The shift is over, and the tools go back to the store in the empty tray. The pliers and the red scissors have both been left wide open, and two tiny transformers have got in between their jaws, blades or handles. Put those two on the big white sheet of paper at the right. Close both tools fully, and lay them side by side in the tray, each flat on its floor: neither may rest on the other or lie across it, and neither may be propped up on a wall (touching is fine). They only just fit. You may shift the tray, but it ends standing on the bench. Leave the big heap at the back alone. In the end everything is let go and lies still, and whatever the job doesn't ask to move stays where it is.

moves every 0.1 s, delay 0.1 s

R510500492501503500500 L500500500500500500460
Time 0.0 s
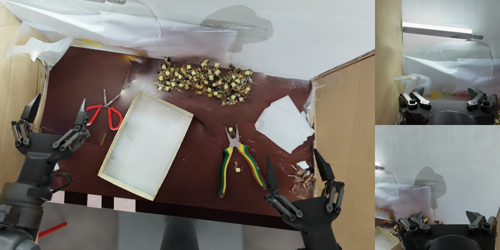C583 R549618253486524596599500514090e588561099 L440623279511528595599500489090e425602120

R521501483501505500500 L500500500500500500460
R534506472501511500500 L500500500500500500460e486497502
R542506466502515500500 L500500500500500500460e483496502
R536509468501513500500 L501500499500500500468
R528508474500510499500 L500501499500500500481
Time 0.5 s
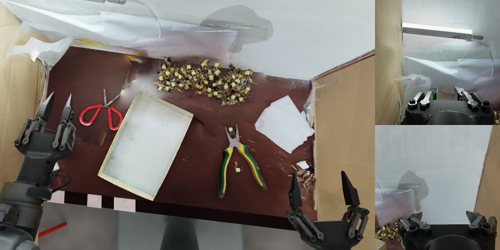C583 R563617243501518598600501499090e582552094 L440623279511528596599500489028e421601120

R519504483500506499500e502486498 L500500500500500500493
R514503488500503500500e510489502 Le486496502
R504503494 Le487497502
R501502498
hold
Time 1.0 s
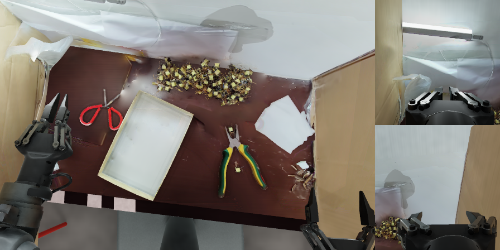C583 R571619236509518598600500491090e581547092 L440623279511528596599500489016e419600121

hold
L501500501e497500502
L506500505500499496500e498503505
L512498510501498492500e501508511
L519497516502498489500e503513516
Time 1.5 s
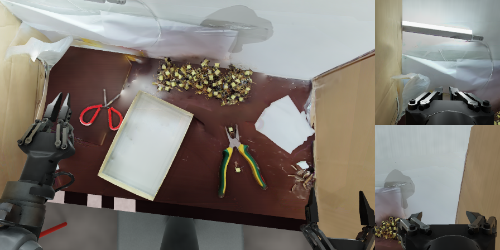C583 R571619236509518598600500491090e581547092 L442623280511527596599496490015e419601122

L525498520501498486500e504516522
L532499523500498484500e505519527
L539499525499498481500e506520532
L547500526498498479500e506521537
L554502526496499479500e507521542
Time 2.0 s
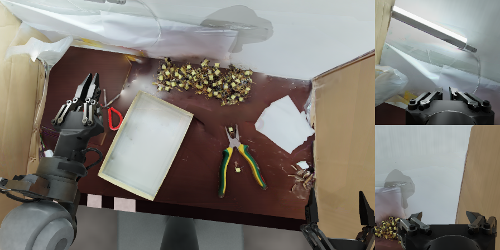C583 R571619236509518598600500491090e581547092 L457623291514524596594467495015e421610135

L563504524493501480500e508520547
L570505521491503481500e508518551
L578506516489505482500e508515555
L583509509487507485500e508511558
L586511501485509488500e508507560
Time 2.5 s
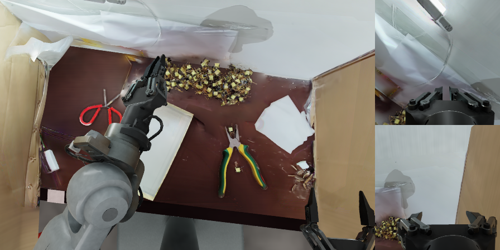C583 R571619236509518598600500491090e581547092 L492628300527533591576435501015e425618160

L585515493483510492500e509503562
L581518484483511496500e509498562
L575522475483513500500e508494562
L563527468482513505500e508489561
L549530465483513510500e508485559
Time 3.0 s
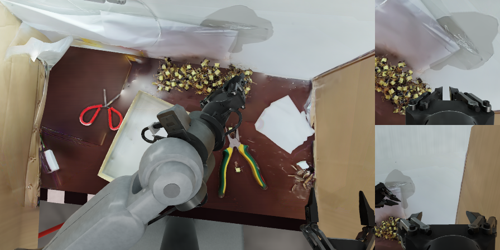C583 R571619236509518598600500491090e581547092 L533639292547556568569429511015e429618190

L535532463484513513500e508481556
L519534464485511516500e507478553
L504533468487509518500e506476549
L492531472489508519500e505475544
L482529478491507519500e504475539
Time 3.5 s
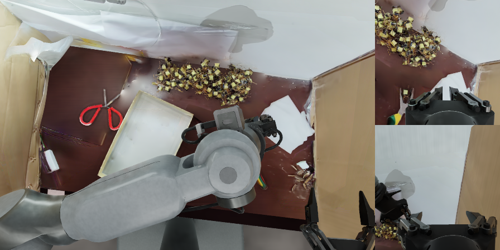C583 R571619236509518598600500491090e581547092 L546656272539584538587453514015e433608217

L475524483492505518500e504475534
L471520489494504518500e504477529
L472514493495503516500e504480524
L476510496496501513500e503483519
L481506500498501509500e502487514
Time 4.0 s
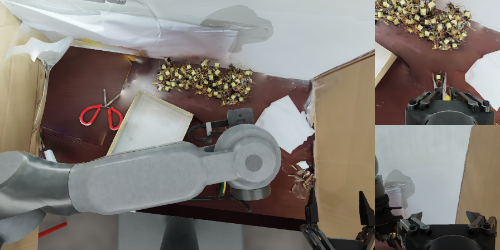C583 R571619236509518598600500491090e581547092 L534666263514596522598483512015e435598232

L488503501499501505500e500492508
L494501502e500496503
L496501502
L497500501
L497500501
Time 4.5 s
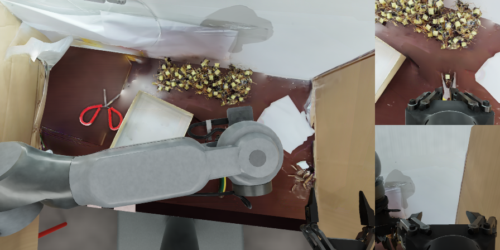C583 R571619236509518598600500491090e581547092 L530667262508598521599489511015e436595235

L498500502
L498500502
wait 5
L500502502
L501505504
L502504503e501486513
L503504503e502481517
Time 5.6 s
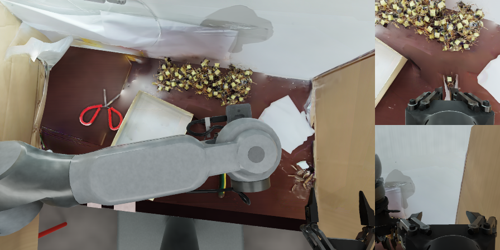C583 R571619236509518598600500491090e581547092 L530668263508598520599490512015e436594235

L502503507
L501504504
L503504503e503489509
L504504504e504486511
L502502506
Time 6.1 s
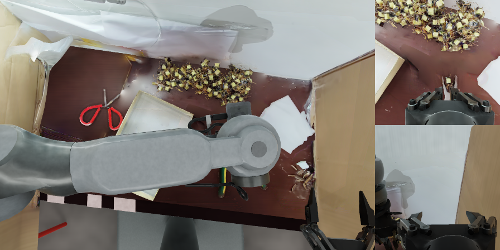C583 R571619236509518598600500491090e581547092 L530671265508598520599490511015e436588241

L502504503
L503505503
L503504502e504490507
L503505502e505489508
L502504506
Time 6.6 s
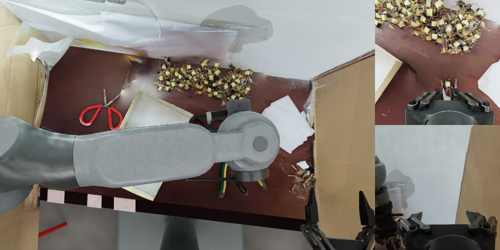C583 R571619236509518598600500491090e581547092 L531673267508598520599490511015e438585243

L502504503
L503504502
L504506501
L503505501e504495504
L503506499e505495504
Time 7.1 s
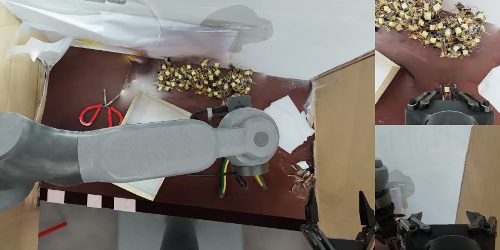C583 R571619236509518598600500491090e581547092 L531675269508598520599490512015e439584244

L503505503
L502505501
L502505500
L503506498
L503507498
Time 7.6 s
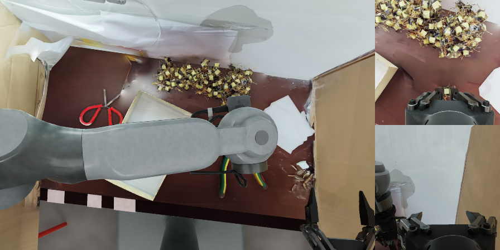C583 R571619236509518598600500491090e581547092 L532677270507598521599490512015e440583245

L503507498
L502508498
L503508497
L503508496
L500500500
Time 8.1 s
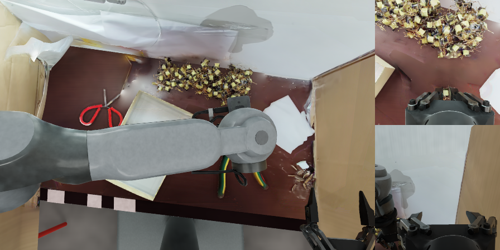C583 R571619236509518598600500491090e581547092 L532680270508597521599490512014e441583244

L500500500
hold
L501500500
hold
L500499500501499500492
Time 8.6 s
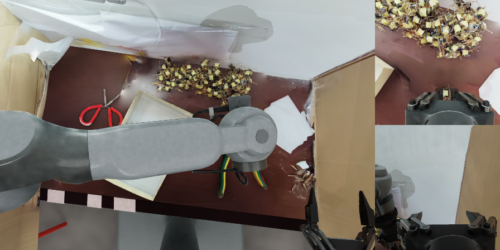C583 R571619236509518598600500491090e581547092 L533680270508598521599490511014e442583244

L500498500501499500492
L501499499500500500495
L501499499
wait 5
L505484499503504500500
L508469499505508499500
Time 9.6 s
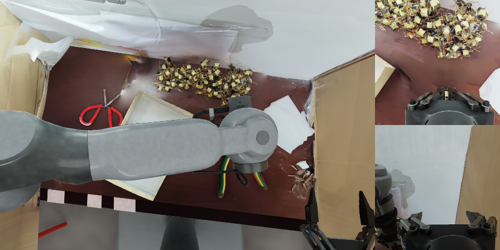C583 R571619236509518598600500491090e581547092 L532678270507597522599490511009e442583245

L521474503509515497500
L530488508513520497500
L533498505513521496500
L531501506513522496500
L528503508512522495500
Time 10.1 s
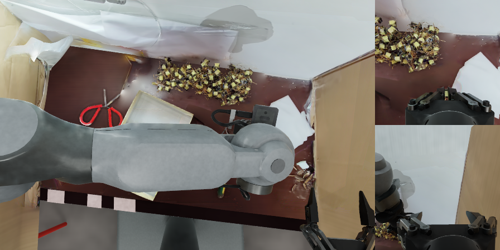C583 R571619236509518598600500491090e581547092 L547669273522590536596485478009e445578248

L531502509511522494500e501506497
L530506511510519495500e503511494
L531512508507517494500
L519515505504512496500
L506519503502506499500
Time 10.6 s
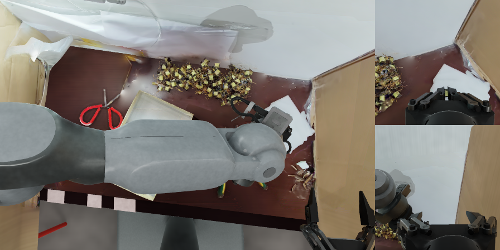C583 R571619236509518598600500491090e581547092 L564670279546579540579482442009e447580246

L501516501e499517489
L500512498
L499506500499499499515
L499504499499500499515
L499502500500500500511
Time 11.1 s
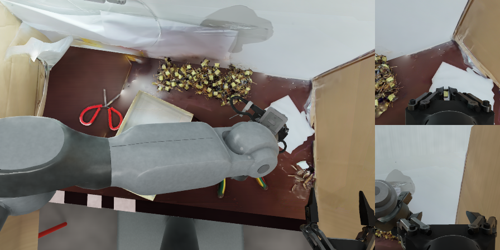C583 R571619236509518598600500491090e581547092 L565676279549578539577482439016e447585243

Le499505496
Le499506496
L499502498
L498501500
hold
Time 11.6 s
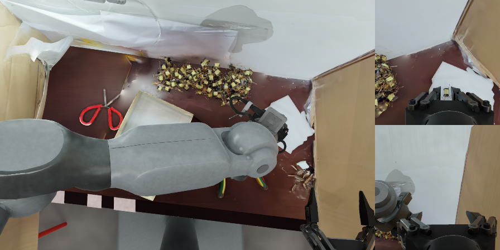C583 R571619236509518598600500491090e581547092 L565676279549578539577482439022e447586242

hold
hold
hold
hold
L494488494500504501500
L488475487500507502500
